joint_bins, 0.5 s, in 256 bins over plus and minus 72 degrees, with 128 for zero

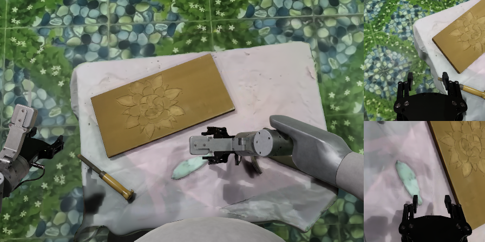R joints 44 36 -96 -75 20 9 21, 363 -60 60, 15 54 -83, 98 0 18, 55. L joints 22 60 12 -105 -49 28 -1, 377 331 167, 60 -21 -77, -33 -94 0, 60. Camera 127 17 1298, 24 -1 -97, -4 -100 0

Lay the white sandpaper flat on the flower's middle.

130 124 124 134 114 107 138 206 128 128 128 128 128 128 128 220
